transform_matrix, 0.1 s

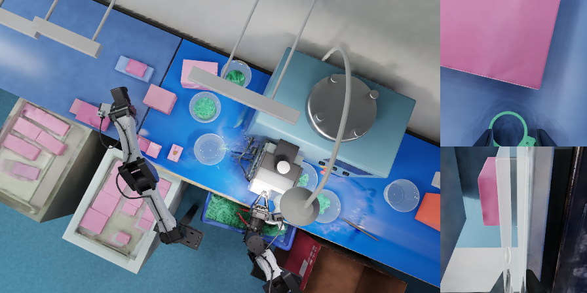R 298 -19 151, 99 12 -1, -1 -1 -100, 8. L 347 675 15, -15 47 -87, 97 25 -4, 24. Camera 307 173 1174, 9 4 -100, 40 -92 0
right matrix: 0.118 -0.005 0.993 0.298 -0.993 -0.011 0.118 -0.019 0.011 -1.000 -0.006 0.151; gripper: 0.008
left matrix: -0.196 0.968 -0.154 0.347 0.848 0.246 0.469 0.675 0.492 -0.039 -0.870 0.015; gripper: 0.024

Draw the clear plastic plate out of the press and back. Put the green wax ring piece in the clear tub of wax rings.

right matrix: 0.085 -0.013 0.996 0.271 -0.996 -0.015 0.085 -0.025 0.014 -1.000 -0.015 0.150; gripper: 0.000
left matrix: 0.018 1.000 -0.004 0.372 0.867 -0.014 0.497 0.615 0.497 -0.012 -0.868 0.085; gripper: 0.013
